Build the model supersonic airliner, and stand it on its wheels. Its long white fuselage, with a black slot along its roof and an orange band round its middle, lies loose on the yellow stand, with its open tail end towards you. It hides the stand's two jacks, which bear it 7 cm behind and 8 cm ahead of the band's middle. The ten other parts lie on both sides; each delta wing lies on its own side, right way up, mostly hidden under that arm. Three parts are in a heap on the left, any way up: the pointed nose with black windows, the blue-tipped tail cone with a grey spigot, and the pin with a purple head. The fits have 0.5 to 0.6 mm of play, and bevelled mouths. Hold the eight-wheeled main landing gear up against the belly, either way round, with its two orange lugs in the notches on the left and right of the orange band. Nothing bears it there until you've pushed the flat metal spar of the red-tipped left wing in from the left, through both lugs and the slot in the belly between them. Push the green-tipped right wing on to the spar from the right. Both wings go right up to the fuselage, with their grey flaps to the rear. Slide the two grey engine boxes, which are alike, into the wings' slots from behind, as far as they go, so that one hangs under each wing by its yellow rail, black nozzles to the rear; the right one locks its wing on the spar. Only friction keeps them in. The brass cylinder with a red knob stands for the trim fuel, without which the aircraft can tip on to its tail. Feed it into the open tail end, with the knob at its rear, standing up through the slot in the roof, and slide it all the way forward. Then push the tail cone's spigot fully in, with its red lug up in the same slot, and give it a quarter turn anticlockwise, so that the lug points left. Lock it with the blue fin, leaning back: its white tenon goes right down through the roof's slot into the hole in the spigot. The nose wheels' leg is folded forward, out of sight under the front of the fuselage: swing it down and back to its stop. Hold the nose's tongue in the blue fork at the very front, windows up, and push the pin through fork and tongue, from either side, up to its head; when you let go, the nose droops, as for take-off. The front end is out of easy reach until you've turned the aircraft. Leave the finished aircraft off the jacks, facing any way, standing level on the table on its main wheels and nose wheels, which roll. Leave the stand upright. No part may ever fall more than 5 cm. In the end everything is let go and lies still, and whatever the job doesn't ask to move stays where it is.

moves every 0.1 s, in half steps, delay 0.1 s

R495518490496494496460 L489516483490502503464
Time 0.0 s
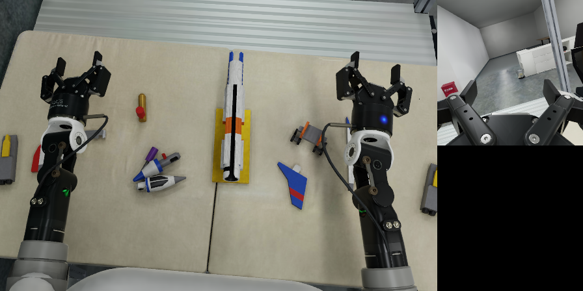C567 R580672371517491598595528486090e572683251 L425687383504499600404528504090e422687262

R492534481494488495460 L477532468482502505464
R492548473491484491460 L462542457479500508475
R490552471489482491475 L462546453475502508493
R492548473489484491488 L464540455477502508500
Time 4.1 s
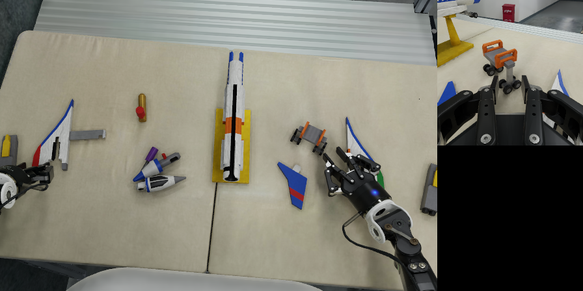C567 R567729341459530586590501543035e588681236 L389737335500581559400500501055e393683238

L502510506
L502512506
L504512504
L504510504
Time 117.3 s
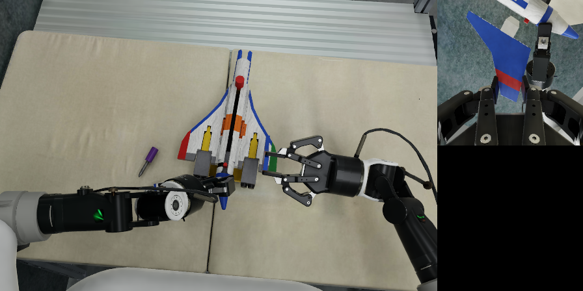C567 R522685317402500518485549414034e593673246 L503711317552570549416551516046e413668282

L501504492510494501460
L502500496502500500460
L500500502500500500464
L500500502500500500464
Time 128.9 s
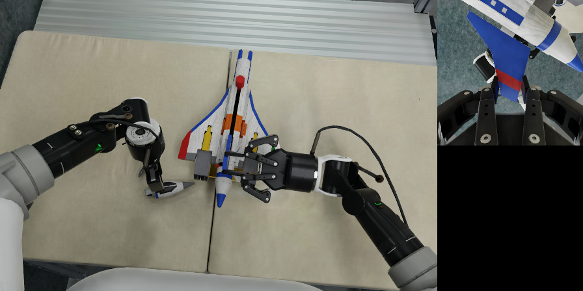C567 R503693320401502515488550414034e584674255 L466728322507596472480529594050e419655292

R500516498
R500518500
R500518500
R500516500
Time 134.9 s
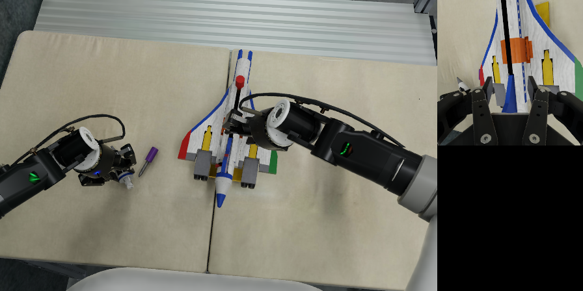C567 R510700339461586532585547476052e581639282 L445732328525596512417528452036e394661274

R495500506511494483500e480464520 L471494516502464504490
R495498508513494481500e478458520 L475500512500464504490
R497494512513492481500 L476506506500464502490
R495498508511492481500 L476504506500466502490
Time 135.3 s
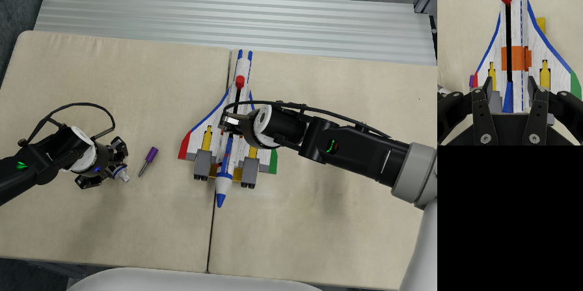C567 R510700342471588538591537483052e577634285 L440732331519596519433527431036e392657276

R497500508513494481500 L476508502498464502490
R495500508513494481500e471468516 L478508502498464502490
R495502506511494481500e467462517 L484508501498464502490e496498498
R495494514513494481500 L484510501500466502490e496488504
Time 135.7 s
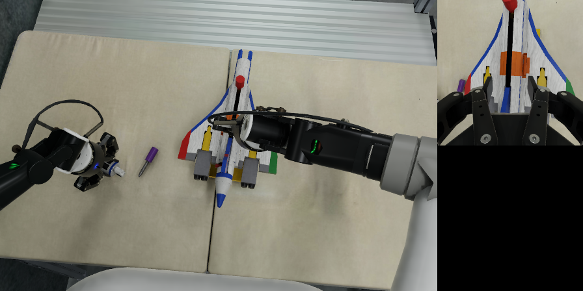C567 R510700343482588544596525489052e572630288 L436733332513596523454527415036e391660273

R497498510511494483500 L475504508500466504490
R496500506511494485500 L474506506500466502490
R496500506509496485500e469472511 L480510504500468502490
R496500500503496492500e473464510 L490510499498482502490
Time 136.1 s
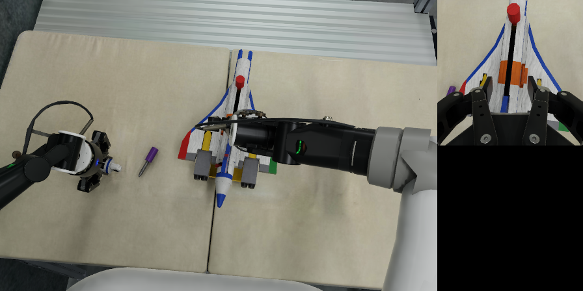C567 R510700346491586551599514494052e567627290 L432734333506596527478527406036e391660273

R496494506505496494500 L498510496498492502490e501490510
R498498504505498494500 L496512498498490502490e501488510
R496502502503498492500 L488510503500492502490
Re476472506 L494512500
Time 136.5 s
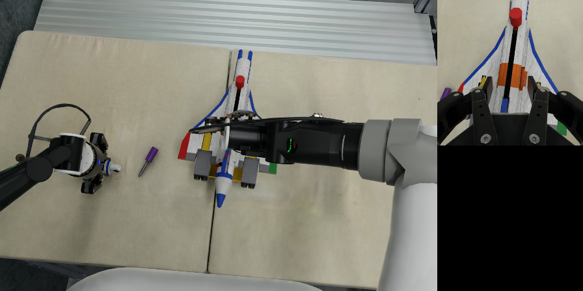C567 R510700347494584554600509496052e563623291 L431736334504596526487527404036e392660274

Re478464504 L498516496
R498494502 L500510496
L500504496
L500502496
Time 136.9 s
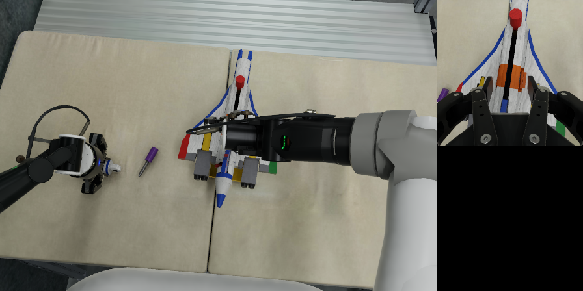C567 R510700347496584554600507497052e560619292 L431738334504596527489527404036e392660274

L500502496
L500502496
hold
hold
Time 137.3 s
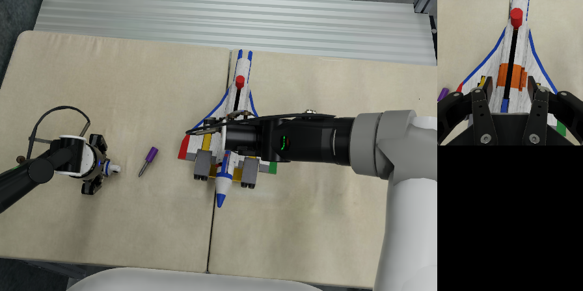C567 R509700347495584554600507497052e559619292 L431738334503596526488527404036e392660274

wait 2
R500510506 L500500500500500502514
R499520512 L500500500500500502511
R499534516 L500500500500500500509
R497542518e472514504
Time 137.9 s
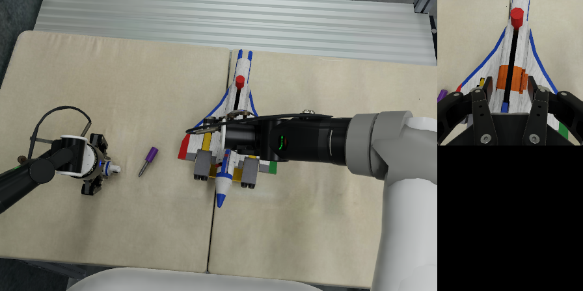C567 R509702349495584554600507497052e558620292 L431738333503596526488526404045e392660274

R499540516e470512504 L498482498
R497530516 L498464494
R499522512 L498450496500494498500
R498518506 L502446498500490496500
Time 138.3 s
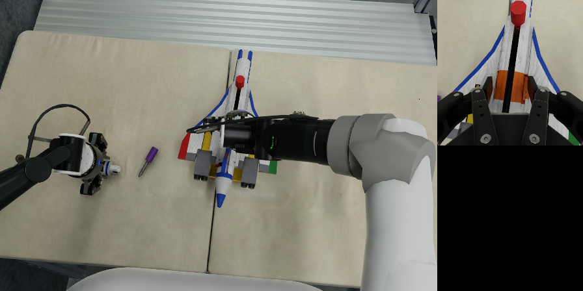C567 R509709352495584554600507497052e553623293 L432734332503597525488526404045e391659274

R500510504 L510456505501480492482
R500504500 L519472509501472490482e499486508
R500502500500500500460 L525484508499468488488e505492512
R500500500500500500460 L525488512499466488500
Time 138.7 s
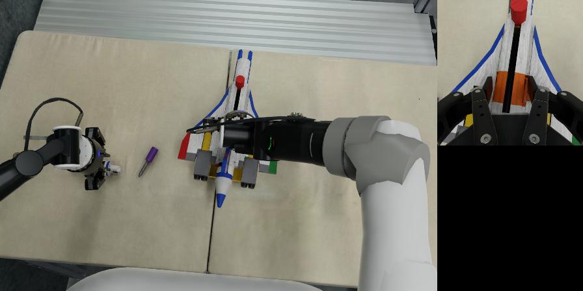C567 R509711353495584554600507497046e552625293 L435726333505596526507525403029e389656274

R500500500500500500460 L531492512499466486500
R500500500500500500460 L531496508499468486500
R500500500500500500460 L529500506499466486500
L531502506497466484500e511500511
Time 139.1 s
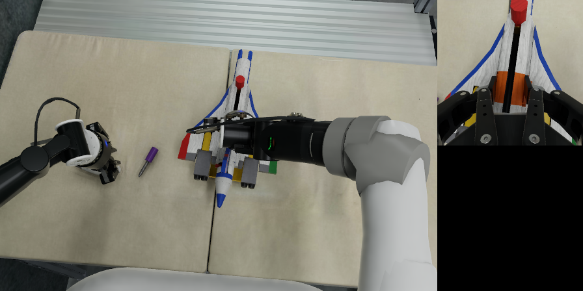C567 R509711353496584554600507497040e552625293 L441724335508596527533523409028e392658275

R500500498 L533502505497468484500e511496513
R502498494 L527498512499466488500
R501490492e500482500 L531502510499466486500
R501484492e500476500 L533506505499466486500
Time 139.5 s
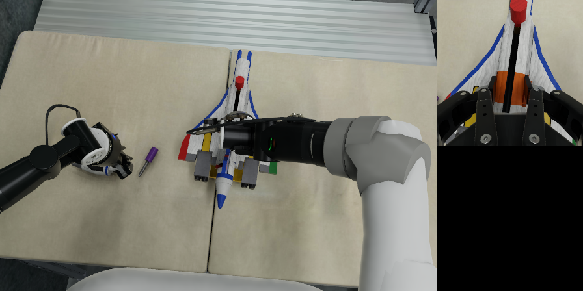C567 R509711352495584554600508497040e553624293 L447724337512595528558517420028e394659277

R498470498 L531508506497466486500e517506509
R498460504 L533510505497468484500e517504513
R497456508 L523506510499472490500
R499458510 L520508504499478492500
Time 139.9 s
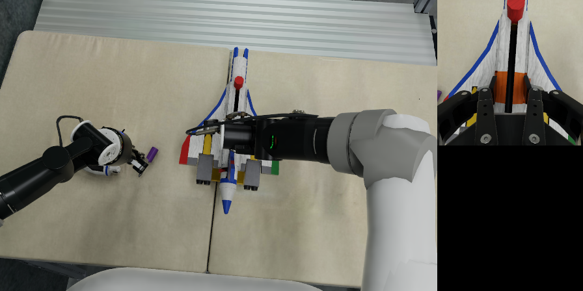C567 R509707349496585552600507497038e553620293 L453726339514594531577509437028e398661278

R497462510 L516508501499484492500
R499468512 L512508501498488494500
R499474510 L508506501498492496500
R499476510e494476498 L508506501500492496500e504498506
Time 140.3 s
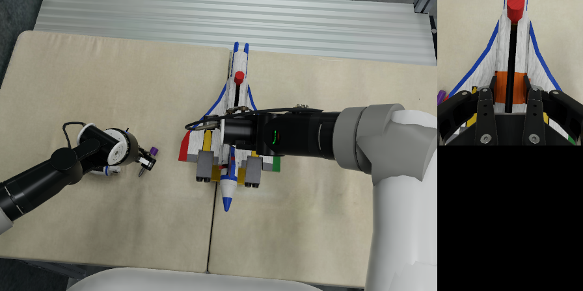C567 R509703350496585552600507497038e554616293 L456727339515594532584505446028e400663278

R497474510e492472499 L508506501500490496500e504500504
R497470512506498502490 L506506504500490496500
R497472510 L510506503500490496500
R499480510 L506506500498494498500
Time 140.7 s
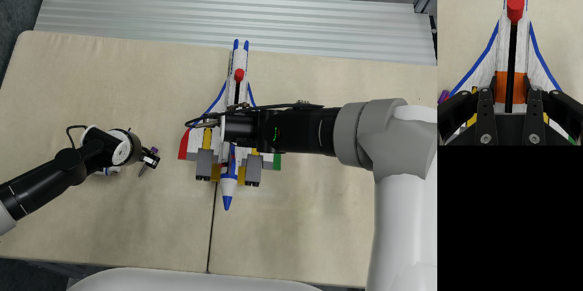C567 R509700349495585552600507497038e553613293 L458728340516593533588502452028e401664278

R499484512
R499488510
R499488510
R497486510
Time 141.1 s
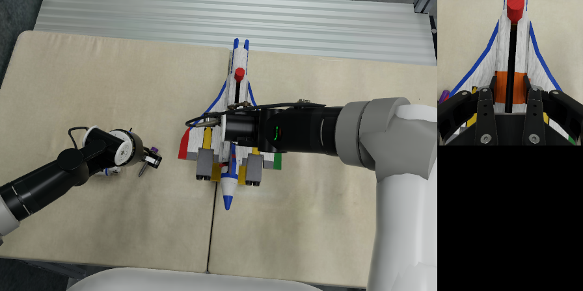C567 R509699349495585552600507497038e554612292 L458729340516593532588501453028e402665278

R497486510
R499490508
R500494506
R500496504
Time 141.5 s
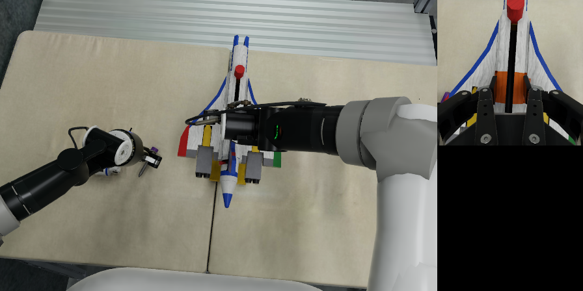C567 R509698350495584553600508497038e554612292 L458729340516593532588501453028e402665278

hold
hold
hold
R514500499494500495490 L500510504
R528500498489500491490 L502520506
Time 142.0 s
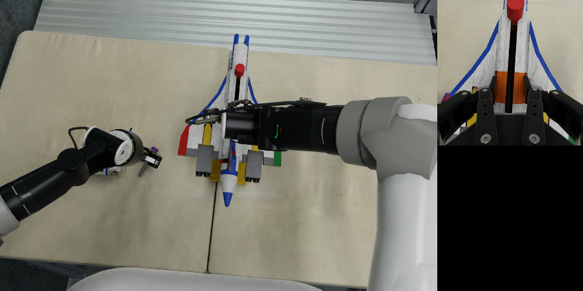C567 R509698351495585553600507497038e554611292 L458729340516593532588501453028e403665278

R540498499491498491490 L505530508502498500500
R542498497493496493490 L507536511
R546500494496494494490 L507536507
R546502492496492494490 L507530507
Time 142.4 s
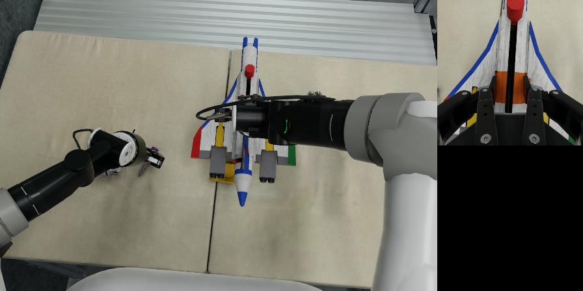C567 R516697350498588548600502500038e556608292 L459735342516593533589501454028e406667279

R550502492496490496490 L504520506
R549502490498488498490 L502514504e509514493
R545502486500488498490 L500508502e503512492
R537500483500486498490 L502504496
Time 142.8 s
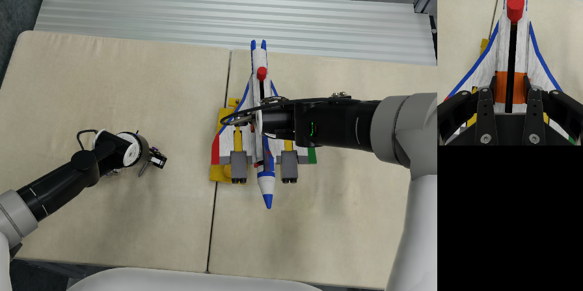C567 R525697348496588546600500509038e562605290 L460739344516593533589501454028e409669278

R531498481498484500490 L500500498502500498472
R531498481498484500490 L500498502502500500472
R524496480500484500490 L496500500500500500483
R516494479500482498490 L496500500500500500483
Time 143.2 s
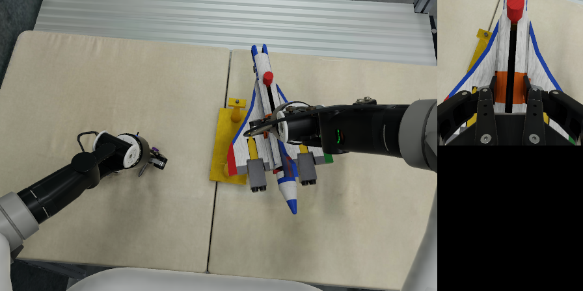C567 R530697345490588546598501521038e569602287 L460739343517593533589501454017e409670278

R512492477498480498490 L498500500500500500483
R514490477498480500490
R516490477500480500490 L502486500502502500490
R516490477500482498490 L502472498502506500490
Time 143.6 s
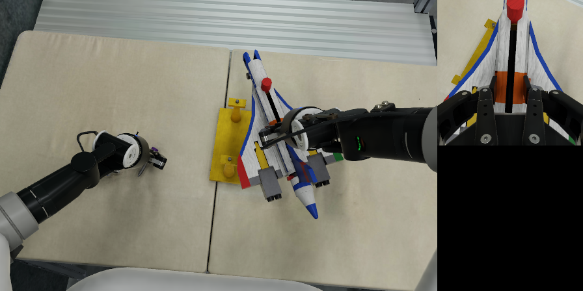C567 R532695341483588543593500536038e573598284 L460739343517593533589501454017e408670278

R514490475498482498490 L505470494504518502490
R514490477498480500490e531492481 L511474491506528502490
R516490477498480500490e533494481 L515482487506532502490
R514492477500482500490 L515486485508536501490
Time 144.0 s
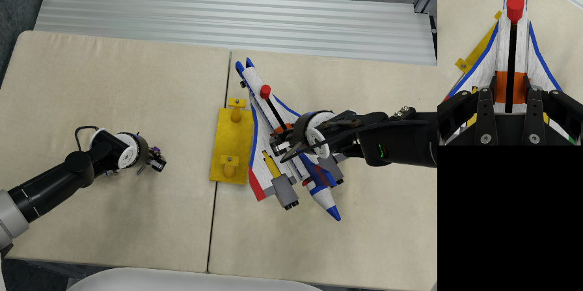C567 R534692336477589540586500551038e578596281 L462733341521592533581502441017e405667278

R512492477500482500490 L515492483508538499490
R514492477498480500490 L515494485508536499490
R514494477498480500490 L515494485508536501490
R514496477500482500490 L517492485508538501490
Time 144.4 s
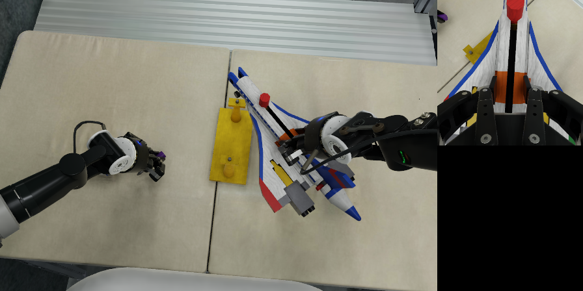C567 R536690331470588536577500564038e583593278 L466732337530590531562506421017e402665278

R514496475498482500490 L515494485508536501490
R512496477498482500490 L515496485508536501490
R512500477500482498490 L517496483508538501490
R512502475500480500490e529510484 L517496485508536499490
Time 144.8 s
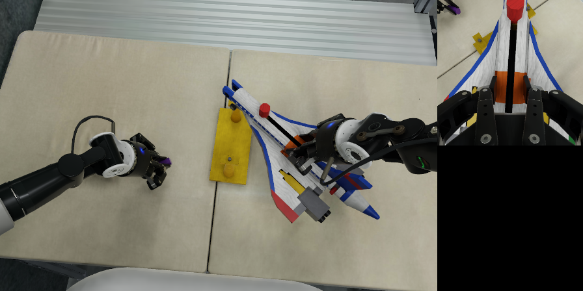C567 R538689327465588531567500574038e586592275 L469731333538589527537512408017e401663279

R512504475498480500490e533514483 L517496485508536499490
R512506477498482502490 L515498485508536501490
R510510477498482500490 L515498485508536501490
R512512477498482500490 L517498485508538501490e508502505
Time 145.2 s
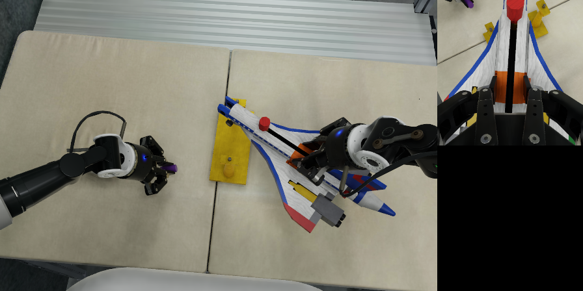C567 R540689322461588526554499584038e591594272 L473731329545587520511517402017e401661280

R512518475498482500490 L521500484508538501490e512504505
R512520475498482500490e521522492 L523500482506536500490
R512524473496482500490e523526492 L520502480506536500490
R510526475498482502490 L521500484508538499490
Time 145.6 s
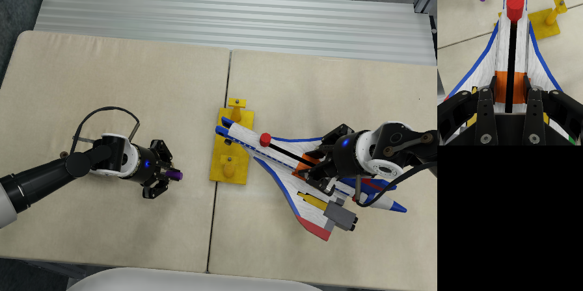C567 R543692317458589519540499592038e593596271 L476731326549587512483523404017e403661282

R508532477498482502490 L521502482508538501490
R508536475496484500490 L521500482508536501490
R510542475496484500490 L521502482508538499490
R508544475498484500490 L521502484508538499490
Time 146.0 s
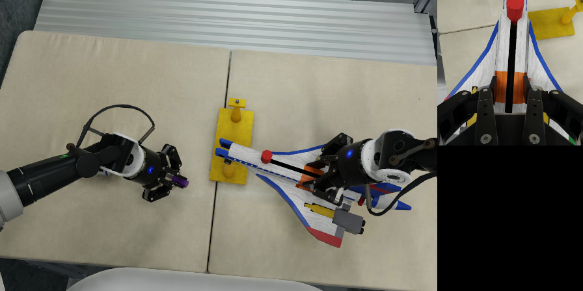C567 R545698313455589513526499596038e595600271 L479732322551586503457528414017e406659285

R506548477498486500490 L521504482508536501490e524476526
R504548480496490500490e505538508 L519504482506536502490e524472526
R503532486496494500490e506528504 L512498495506522502490
R501526488496496502490 L514502495506520500490
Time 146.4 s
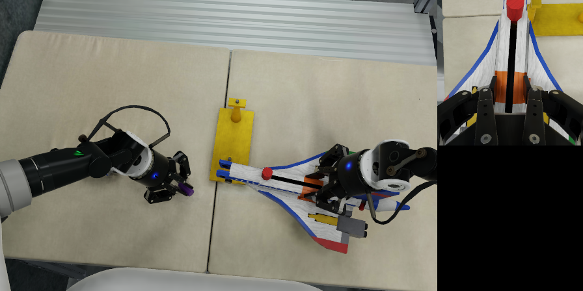C567 R546706310455589509516499599038e596606272 L483733318550586495437532429017e410656289

R499526490498496502490 L513508487506526500490
R499524488498496500490 L513506489504522502490
R497520490 L510506495502514502490e519484515
R499518492498498500490 L508508497502510500490e517486513
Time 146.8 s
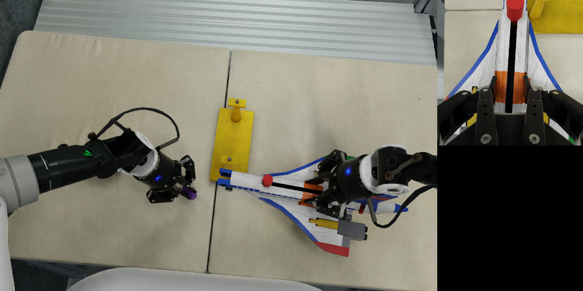C567 R547710309454589507513499599038e596609273 L485734316549587490427534440017e413654290

R499520492 L506506500504510500490
R499518492498498500490 L506508498502508500490
R497512492 L504510498
R498506494 L504512500
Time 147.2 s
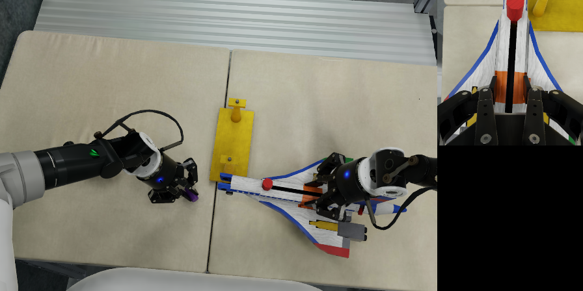C567 R547713308454589506511499599038e595611274 L485736316548587488424535445017e415653292

R498504494 L502510498
R498504494 L502506496
R498504494
R498504494
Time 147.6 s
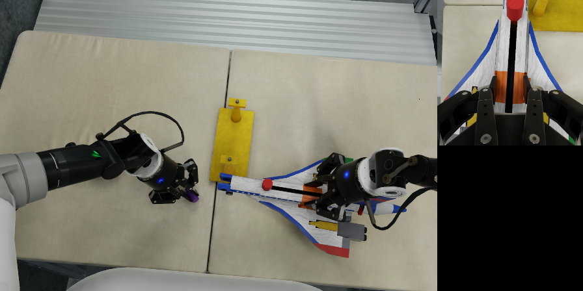C567 R547713308455589506511499599038e595611274 L485738316548587488424535445017e416654292

R498502496
hold
hold
hold
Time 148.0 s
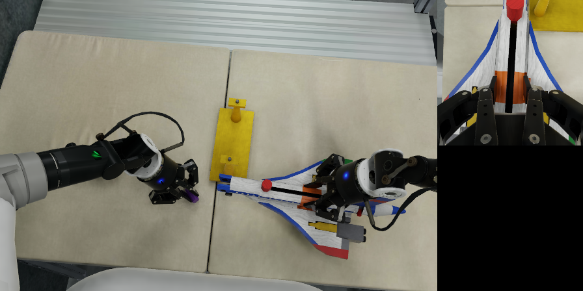C567 R547713308454589505511500599038e595612274 L486738316548587488424535445017e416654292

hold
L500500500500500500514
L500500500500500500512
L500500500500500500509
hold
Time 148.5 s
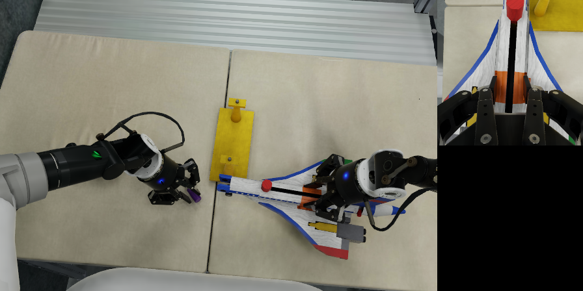C567 R547713308454589505511500599038e595612274 L486738316548587488424535445026e416654292

hold
hold
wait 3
L496482502
L490466503
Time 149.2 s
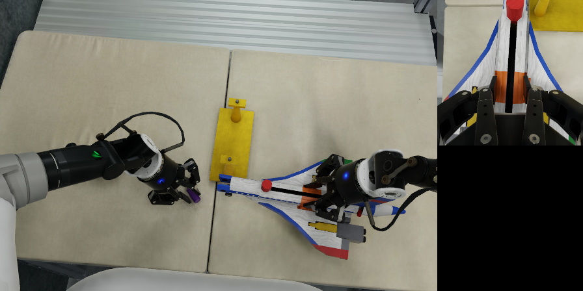C567 R547713308454589505512500599038e595612274 L486737315548587488424535445027e416653292

L487454509500496498500
L485450511500492496500
L495464508495482488473
L502480506493472485473
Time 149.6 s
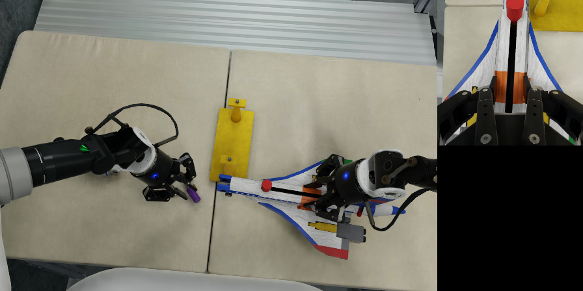C567 R547713308454589505512500599038e595612274 L484729316551585489427536442021e411650291

L506494502491468483484
L508498499490468481500
L508500499490468481500
L510498497488470481500
